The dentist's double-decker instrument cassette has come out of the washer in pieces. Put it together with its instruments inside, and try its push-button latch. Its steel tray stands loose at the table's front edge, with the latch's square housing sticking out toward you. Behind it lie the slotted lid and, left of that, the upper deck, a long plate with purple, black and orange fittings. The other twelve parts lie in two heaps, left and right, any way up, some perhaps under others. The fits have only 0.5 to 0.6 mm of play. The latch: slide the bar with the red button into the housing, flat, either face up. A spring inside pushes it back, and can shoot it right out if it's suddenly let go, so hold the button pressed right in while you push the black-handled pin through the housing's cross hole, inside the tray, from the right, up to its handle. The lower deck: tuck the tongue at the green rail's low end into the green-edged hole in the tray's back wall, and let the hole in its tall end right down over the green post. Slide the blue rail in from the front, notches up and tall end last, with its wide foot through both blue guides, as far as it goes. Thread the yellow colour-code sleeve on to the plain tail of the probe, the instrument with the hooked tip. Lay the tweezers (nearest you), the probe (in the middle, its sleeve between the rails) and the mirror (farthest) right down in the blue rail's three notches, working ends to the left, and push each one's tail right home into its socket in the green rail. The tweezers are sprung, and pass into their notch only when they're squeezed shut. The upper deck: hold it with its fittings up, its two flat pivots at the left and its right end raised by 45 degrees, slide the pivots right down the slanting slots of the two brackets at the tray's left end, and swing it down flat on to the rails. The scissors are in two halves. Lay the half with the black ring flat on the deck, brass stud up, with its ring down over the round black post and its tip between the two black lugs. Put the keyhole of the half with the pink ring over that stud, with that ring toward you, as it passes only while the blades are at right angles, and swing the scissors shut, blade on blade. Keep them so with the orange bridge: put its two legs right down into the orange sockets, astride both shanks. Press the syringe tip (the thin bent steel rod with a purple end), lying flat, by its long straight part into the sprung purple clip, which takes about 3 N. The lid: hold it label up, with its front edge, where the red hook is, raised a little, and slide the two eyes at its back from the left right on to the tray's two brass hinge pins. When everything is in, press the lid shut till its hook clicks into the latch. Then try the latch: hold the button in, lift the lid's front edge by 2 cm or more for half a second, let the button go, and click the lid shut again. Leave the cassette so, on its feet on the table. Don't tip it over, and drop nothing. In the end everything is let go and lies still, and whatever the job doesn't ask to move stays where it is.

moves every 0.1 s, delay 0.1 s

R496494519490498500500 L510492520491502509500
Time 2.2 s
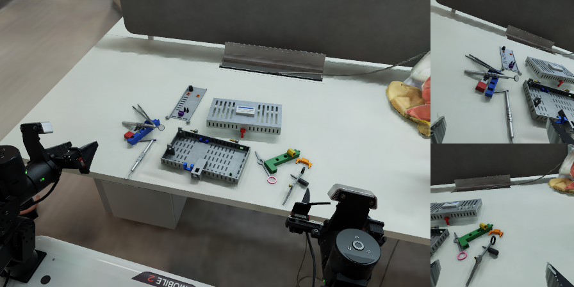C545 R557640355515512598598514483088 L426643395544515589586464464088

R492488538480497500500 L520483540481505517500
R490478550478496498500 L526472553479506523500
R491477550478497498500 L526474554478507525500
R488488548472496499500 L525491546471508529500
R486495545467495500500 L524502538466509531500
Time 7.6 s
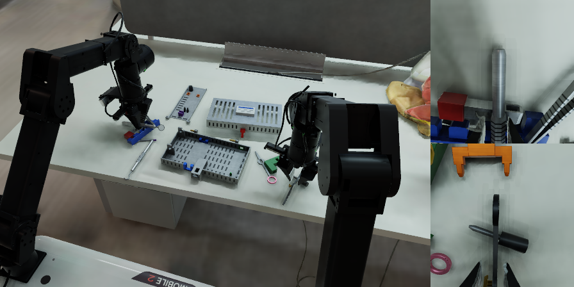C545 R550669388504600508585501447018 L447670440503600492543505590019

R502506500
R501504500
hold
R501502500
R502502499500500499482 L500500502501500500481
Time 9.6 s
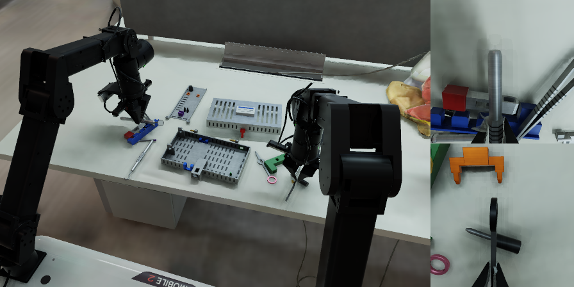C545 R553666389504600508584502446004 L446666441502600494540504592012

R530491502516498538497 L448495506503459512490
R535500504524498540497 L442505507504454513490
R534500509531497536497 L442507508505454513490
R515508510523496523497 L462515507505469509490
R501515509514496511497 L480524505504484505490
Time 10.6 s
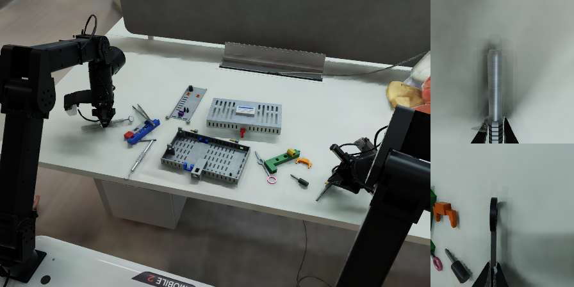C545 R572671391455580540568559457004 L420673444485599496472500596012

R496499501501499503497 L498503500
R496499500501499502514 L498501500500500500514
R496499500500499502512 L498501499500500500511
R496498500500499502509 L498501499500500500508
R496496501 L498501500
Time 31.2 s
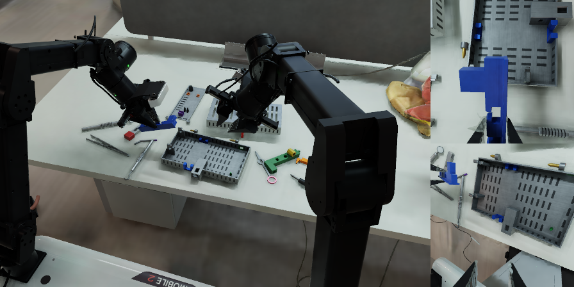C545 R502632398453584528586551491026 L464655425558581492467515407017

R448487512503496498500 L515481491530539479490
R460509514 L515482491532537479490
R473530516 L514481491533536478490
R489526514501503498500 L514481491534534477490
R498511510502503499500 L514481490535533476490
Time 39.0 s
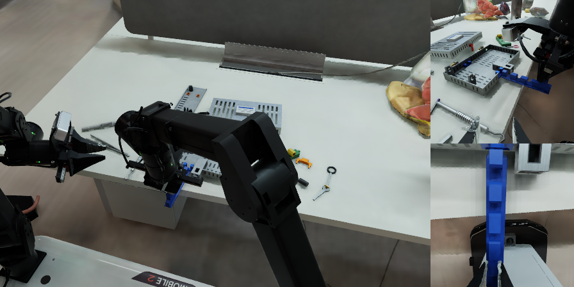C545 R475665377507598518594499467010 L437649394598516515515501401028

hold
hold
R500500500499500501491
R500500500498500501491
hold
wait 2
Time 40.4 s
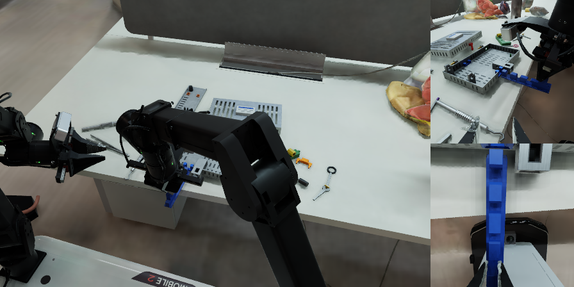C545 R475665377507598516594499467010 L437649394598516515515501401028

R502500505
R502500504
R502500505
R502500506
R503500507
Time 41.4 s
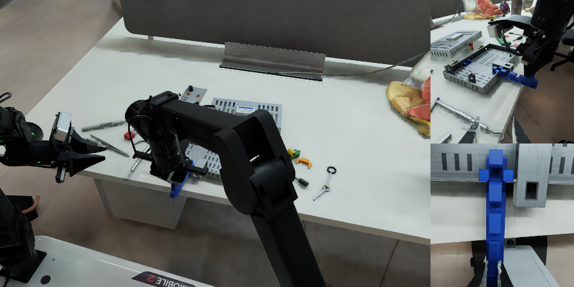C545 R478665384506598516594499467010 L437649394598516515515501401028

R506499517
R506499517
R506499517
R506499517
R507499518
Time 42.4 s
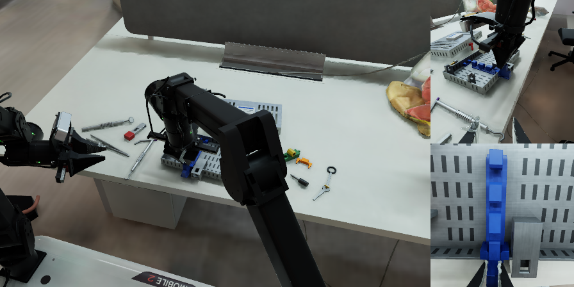C545 R484665400506599516594499467010 L437649394598516515515501401028

R502499508
R502499507
R502499506
R502499505
R502499506
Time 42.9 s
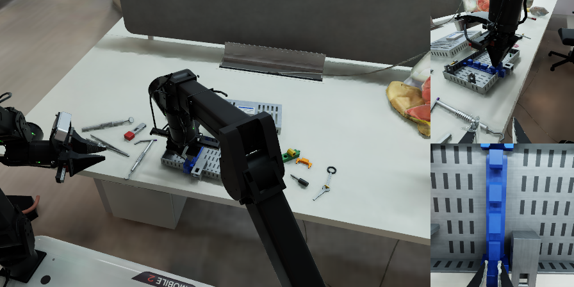C545 R485665403506599516594499467010 L437649394598516515515501401028

R502499507
R502499507
R502499507
R501499506
R501499505
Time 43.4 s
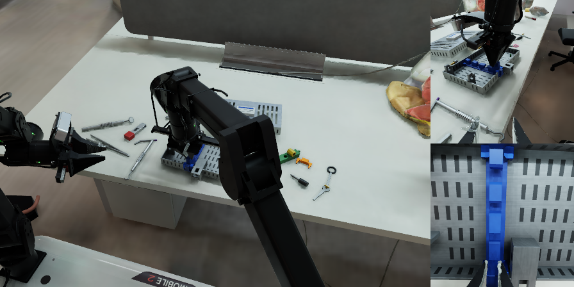C545 R485665405507599514594498467010 L437649394598516515515501401028

R501499505
R501499505503500500491
R501499505503500500491
R501499505
R501499505
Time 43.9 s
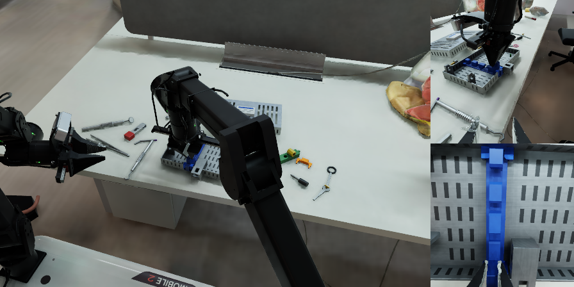C545 R485665405506599515595499467010 L437649394598516515515501401028

R500499504
R500499503
R500499503
R500499503
R500499502
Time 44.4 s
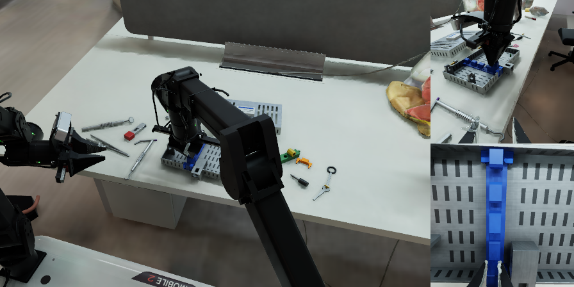C545 R485665406506599516594499467010 L437649394598516515515501401028

R501499502
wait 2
R500499501501500500514
R500499501501500500512
R500499500500500500509
R499500492496500501500
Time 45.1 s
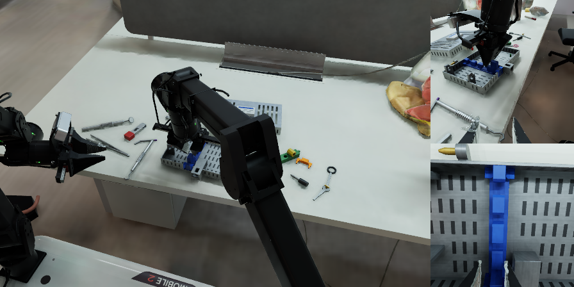C545 R486665408508598520594500467020 L437649394598516515515501401028

R499501491496500501500
R498501493497500501500
R498491494 L502505514488497512500
R497480494 L504509529475493524500
R513476490497493499500 L504513542470487532500
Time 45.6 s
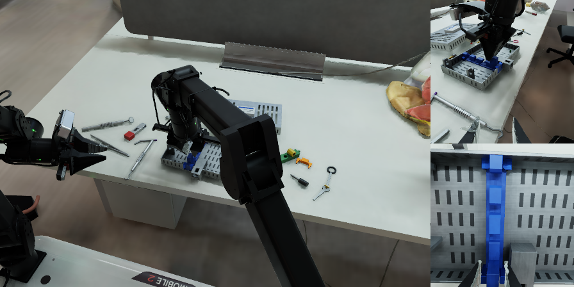C545 R486663406507598518595499467020 L438650396596525514516494402028

R530479486494487496500 L503517542467483534500
R551490486492479494500 L502518540469480535500
R563500488491474493500 L501518539472478537500
R566507488490470494500 L500518540478475539504
R564507489490469496500 L498517540483474540500
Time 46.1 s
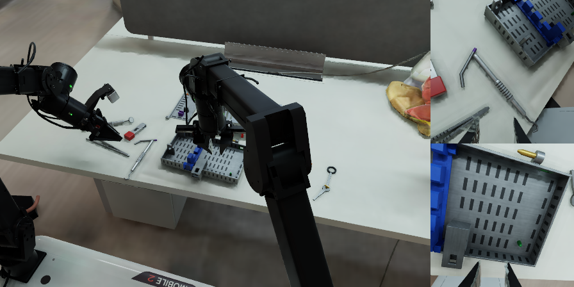C545 R506657400511599508599490493020 L441657416563577511550471418029

R562506488490468498506 L497516541490473541500
R562506489490468499506 L496515542495473542500
R563507488490468501500 L496509526499482528500
R563508487489468502500 L493504509500490513500
R562507487489468504500 L493498502501496503500
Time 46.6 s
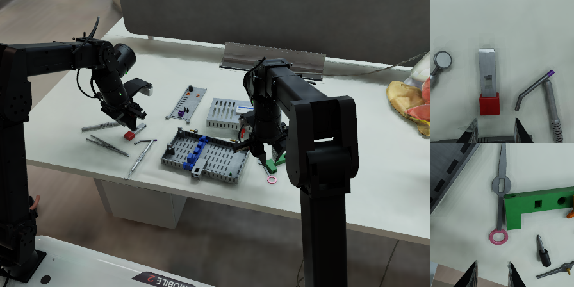C545 R537660394512599497591490539025 L442664431511599511581498441031

R563507486489468505500 L497498504502498501500
R537505490493479504500 L498498503
R511503494496489502500 L498498503
R495502498498495502500 L499498503
R497502498 L500498502
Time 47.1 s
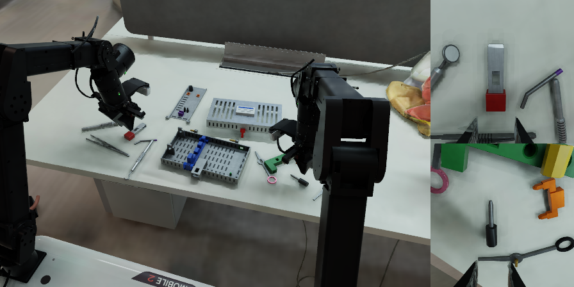C545 R556662391511599490575499566025 L440663432509599511583499444031

R499502498
R499502498
R499502498
R499502499
hold
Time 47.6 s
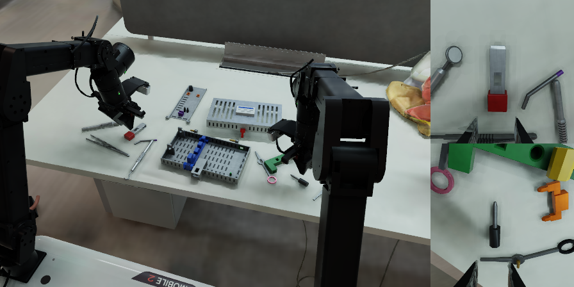C545 R556662390510599490575500567025 L440663432509599512583500444031

hold
hold
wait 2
R501509499 L501508502
R502516498 L502514503500501501500
R502519498 L503517503
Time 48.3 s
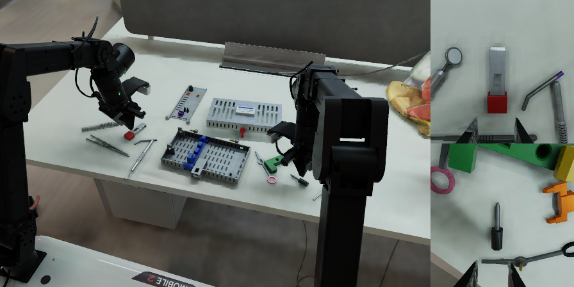C545 R556664389509599488575501567025 L441664433509599513583500444031

R502515500 L502516502498502501500
R501512501 L501513502
R501510501 L501512502
R501509501 L501511502
R501509501 L500511501
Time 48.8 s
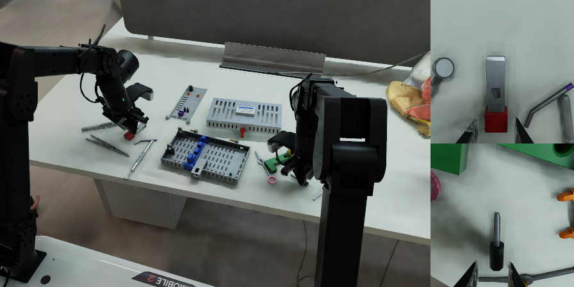C545 R557670389509599488575501567025 L442669434508599512582500443031

R501507501 L500509500
R501507500 L500509500
R501507500 L500510500
R500505501 L500509500
R500502501 L499506500
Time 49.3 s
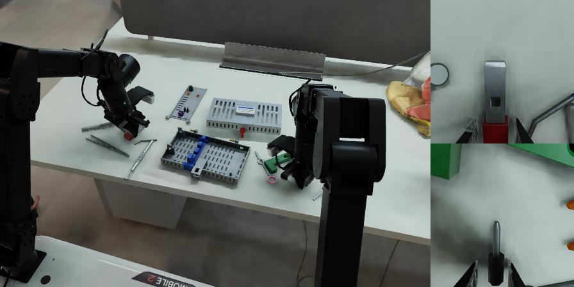C545 R557673388509599488575501567025 L442672434508599512582500443031

L499504500
L499504499
R500501501501500500474 L499503499499500500468
R500501501501500500474 L499503499499500500468
R501501502502500499487 L499503500500500500479
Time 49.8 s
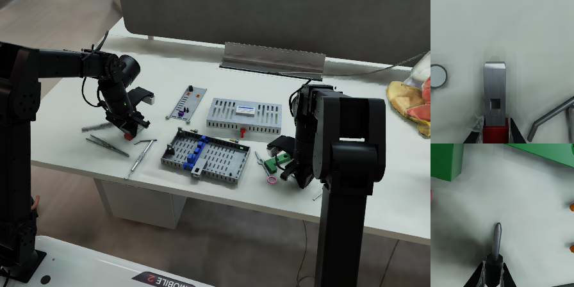C545 R557673388508599488575502567012 L442673434508599512582500443021

R502501502501500499489 L499503500500500500479
R502501502501500499489 L500502500500500500479
R501500502501500499490 L500502499
L500502499
hold
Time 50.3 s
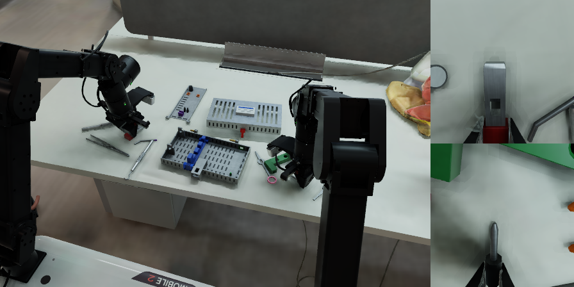C545 R557673388509599489575501567011 L442673434508599512582500443021

L499502500
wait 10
R500492500 L500493499
R500484500 L500485500
R493472494502501503490 L506472490
R486462487504503506490 L513462483500499500490
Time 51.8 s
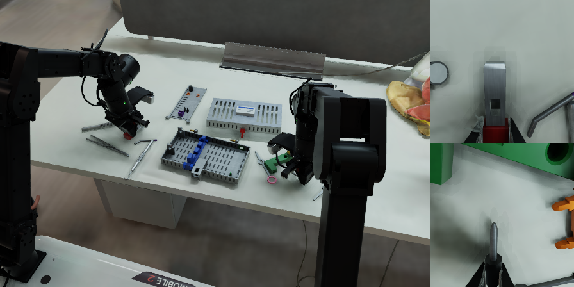C545 R557671390510599492574498567011 L442671433508599511582500443021

R478468482516507518490 L527467464500496500490
R471482481526510528490 L535478451500492500490
R469487484533509534490 L539486443499490500490
R467486491537506535490 L538486446500489500490
R465483491538500536490 L538490447502488500490
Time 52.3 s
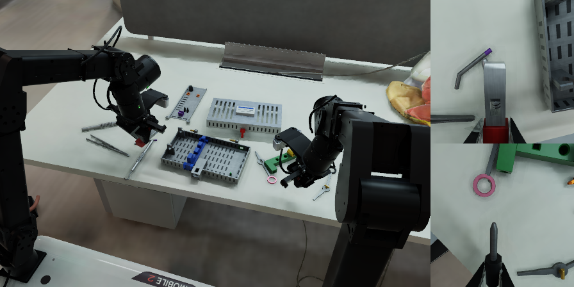C545 R549663380480595525582502557011 L456661414506599511585500448021

R464481490538495536490 L538495446502488499490
R464478488538488535490 L538503447503488498490
R463476486539483533490 L538508450504488497490
R460475480536479528490 L537516453504489497490
R458473475534476523490 L536522455503490497490
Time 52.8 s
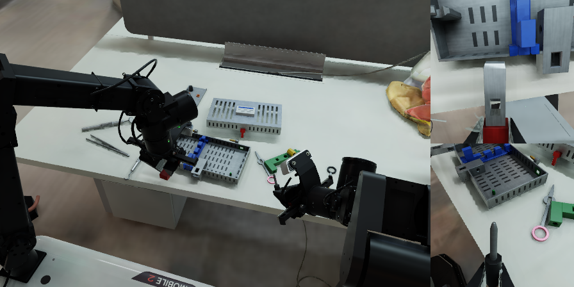C545 R534659372436546561572509568011 L474664388505599514591501459021

R472479484522483514490 L527520475502493498490
R487485493511491507490 L519513495502495498490
R496492499503496503490 L510503506502496499490
R497497497500497502490 L506498505502498499490
R497497497499497502490 L502495503
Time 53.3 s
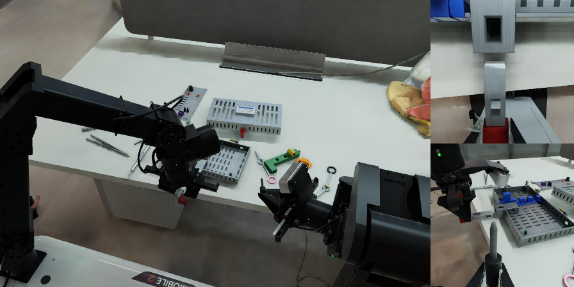C545 R526654368422521559560500580011 L484672379505599516594501465021

R497497497499497502490 L501496502
R498498498 L501496502
R499499499 L501496502
L501496502
L500497501
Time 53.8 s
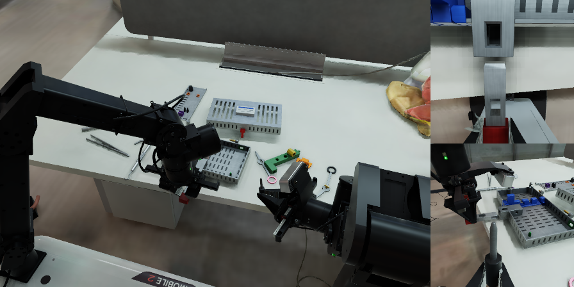C545 R525653367420520556558502581011 L484672379505598517594501466021

L500498500
L500498500
hold
hold
hold
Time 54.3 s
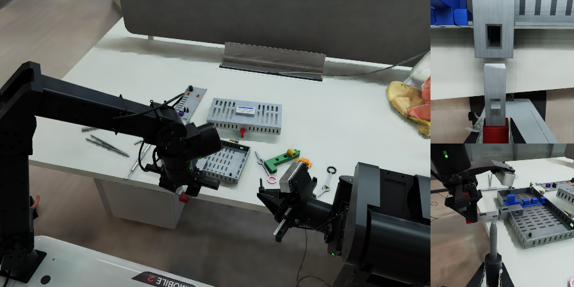C545 R525653367420520556558502582011 L484671379505598517594501466021

hold
L500499501
L500498502
L501498503
L501498504
L501499505
L500501504
L500503504
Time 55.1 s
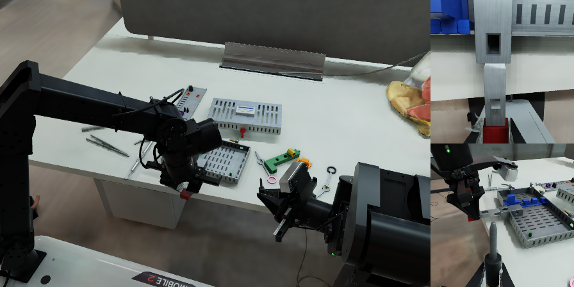C545 R525653367420520556558502582011 L485670380506598517594500467021

L501503505
L502503506
L503502508
L504501510
L504501511
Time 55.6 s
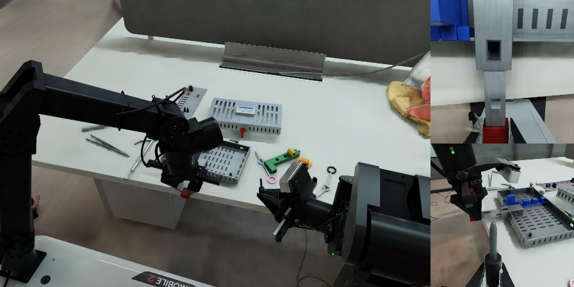C545 R525653367420520556558502582011 L485670382505599516594501466022

L505500511
L505500510
L504500510
L504500511
L504500509
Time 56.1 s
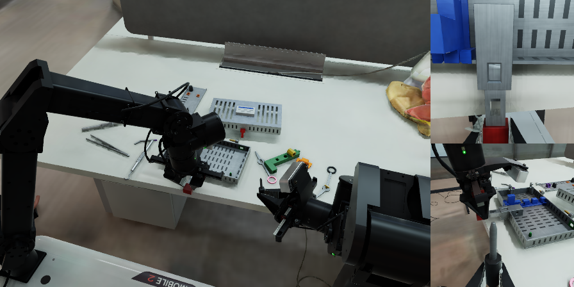C545 R525653367420520556558502582011 L486670385505599516594501466022

L504500509
L504500510
L504500508
L504500508
L504500508
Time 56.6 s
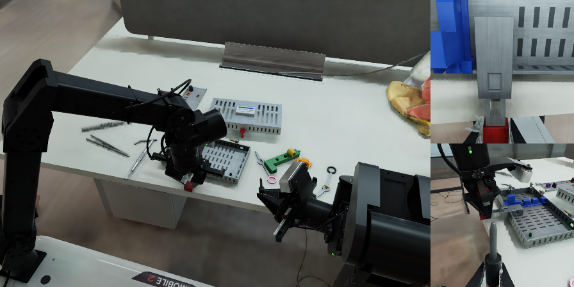C545 R525653367420520556558502582011 L487670387504599515594501466022

L504500508
L504500508
L504500508
L504500507
L503500505
hold
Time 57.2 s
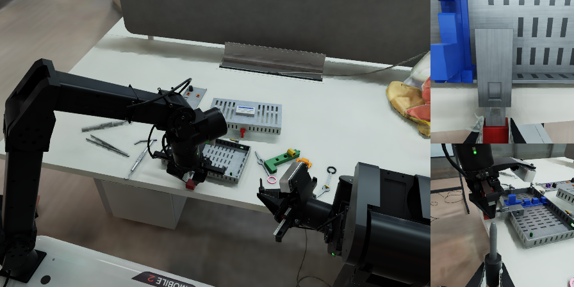C545 R525653367420520556558502582011 L488670389506598517594500466022

L499500498
L499500498
L499500498
L499500498
L499500498
L499500498
hold
L499500498
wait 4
L499500499499500500514
L499500499499500500514
L500500500499500500512
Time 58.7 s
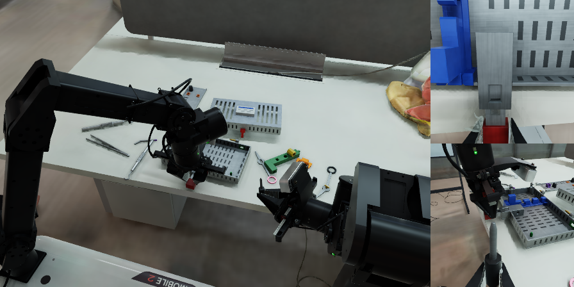C545 R525653367420520556558502582011 L488670389505598517594501466028

hold
hold
hold
hold
L499491498
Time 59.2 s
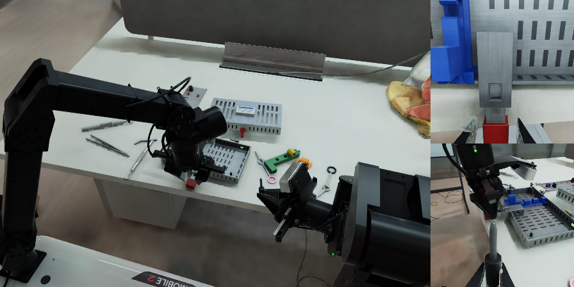C545 R525653367420520556558502582011 L488670389506598517594500466034

L499481496
L497480492511509491491
L497484489521517481491
L500490491530522475479
L505492495535523471484
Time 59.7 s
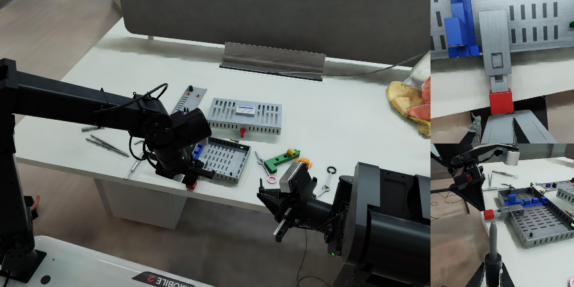C545 R525653367420520556558502582011 L484665384521594528589494454023

L505492494538520471481
L506489494540518470488
L506500496541513470500
L505510497540510469500
L508500508527505477500
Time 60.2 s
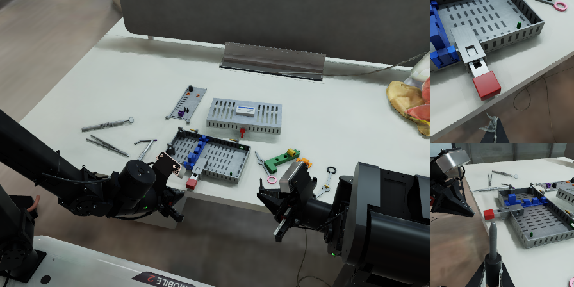C545 R525653367420520556558502582011 L482673379563553557568498426000

L513479519515502483500
L512478518507500490500
L506491510502501497500
L503497506
L502499506
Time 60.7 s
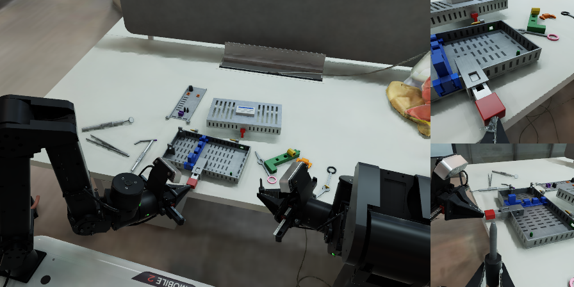C545 R525653367420520556558502582011 L486670385572531562565500424000

L503498506
L503497507
L502497508
L502498508
L501498506
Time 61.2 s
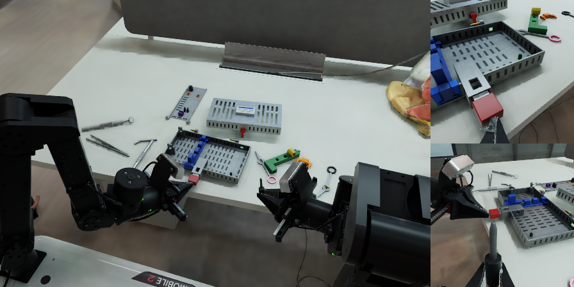C545 R525653367420520556558502582011 L488670387573532561564500423000

L500497504
L499497503
L499497503
L499497502
L499497502
L499497503
L499497502
L499497502
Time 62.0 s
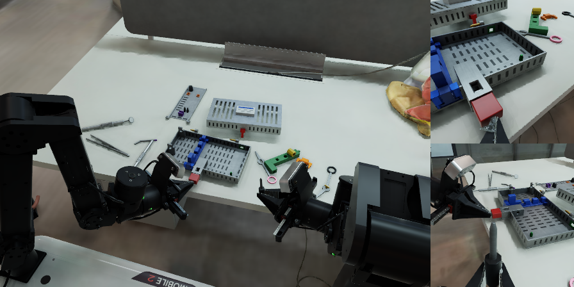C545 R525653367420520556558502582011 L488670388573532561564500423000

L500498502
L500498502
L500498502
L500498502
L500498502
L500498501
L500498501
L499498501
L500499501
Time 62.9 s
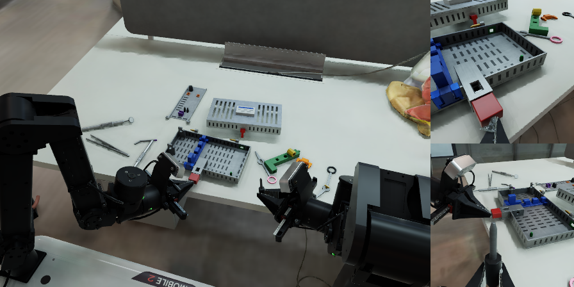C545 R525653367420520556558502582011 L488670388573531561564500423000

L500499501
hold
hold
hold
R490506517490503490490
R481511535479507479490
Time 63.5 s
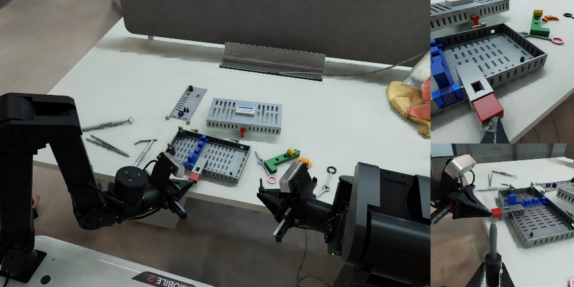C545 R524653368420522556558503582011 L488670388572531562565500424000

R481518539472506467490
R486524532469504462490
R489525524471497458490
R491523519473492456490
R493518516476486456490
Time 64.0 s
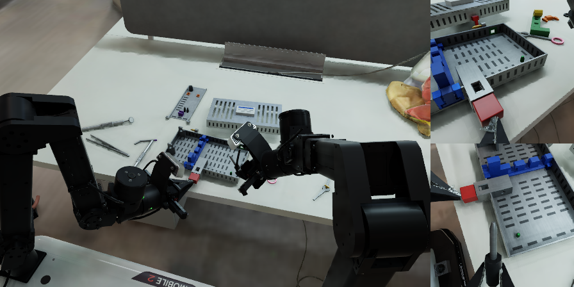C545 R514658386447576538559502581011 L488670388572531562565500424000

R494516514477482457490
R495521515480480461490
R494526517483480464490
R497525509489487478490
R499519501495495489490
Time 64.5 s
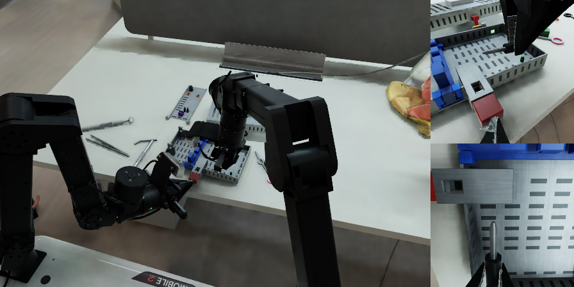C545 R507668398494600503534499594011 L488670388572531562565500424000

R502507499499500496490
R502501502
R502499501
R502499500
R502499500
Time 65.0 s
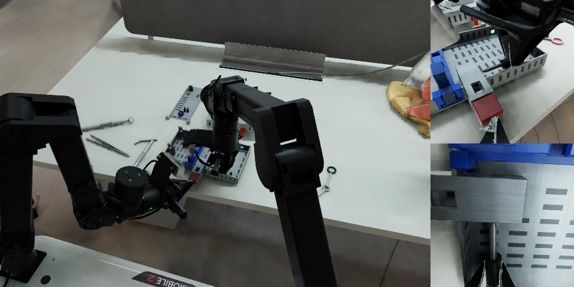C545 R507671398499600500531500595011 L488670388572531562565500424000

R502499500
hold
hold
hold
R499500500
